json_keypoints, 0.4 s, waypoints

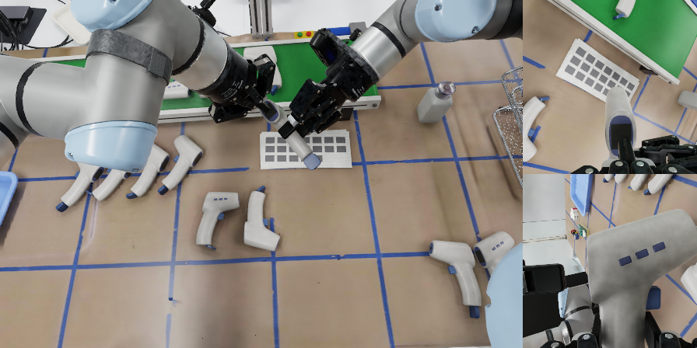R 485 -47 288, -49 74 -46, 15 -45 -88, 40. L 517 0 337, 20 -41 -89, 45 -77 46, 1. Camera 178 -13 815, 40 4 -91, -3 -100 -5
{"right": {"points": [543.6, -135.8, 343.2, 480.7, -33.4, 314.0, 490.0, -60.3, 261.2]}, "left": {"points": [492.8, 50.0, 443.2, 521.3, -7.7, 341.4, 512.0, 8.3, 331.8]}}

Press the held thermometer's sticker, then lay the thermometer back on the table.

{"right": {"points": [544.0, -135.6, 343.3, 484.1, -42.2, 296.5, 487.2, -51.4, 278.5]}, "left": {"points": [497.7, 43.1, 421.4, 525.7, -14.0, 319.2, 516.5, 1.4, 310.0]}}
